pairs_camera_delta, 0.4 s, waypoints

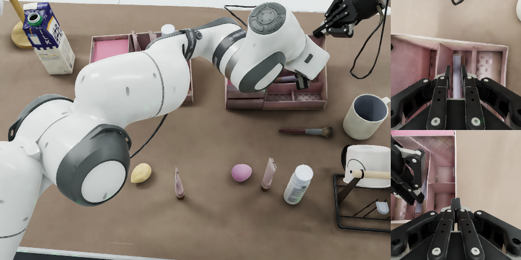R 323 -254 996, -61 38 69, 3 -87 50, 3. L 291 -150 1004, 46 17 87, 6 97 -22, 20. Camera 863, -4 -50 -86

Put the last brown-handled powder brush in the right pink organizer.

R: position x=+0 y=+0 z=+0 rotation rx=+0.0 ry=-0.1 rz=+0.0 grip=-3 | L: position x=-1 y=-2 z=+1 rotation rx=+1.5 ry=+0.0 rz=-0.2 grip=+7
